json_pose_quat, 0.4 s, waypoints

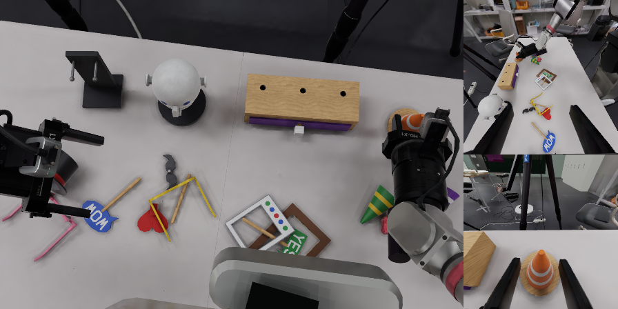R 453 -309 51, 92 -6 -40, -6 -100 -1, 58. L 230 224 304, 2 -85 -52, -100 -2 -1, 88. Camera 129 11 934, 24 3 -97, 13 -99 0
{"right": {"position": [0.453, -0.309, 0.051], "rotation": [0.015, 0.835, -0.029, 0.549], "gripper": 0.058}, "left": {"position": [0.230, 0.224, 0.304], "rotation": [0.339, 0.619, -0.614, 0.353], "gripper": 0.088}}

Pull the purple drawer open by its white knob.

{"right": {"position": [0.450, -0.309, 0.053], "gripper": 0.060}}
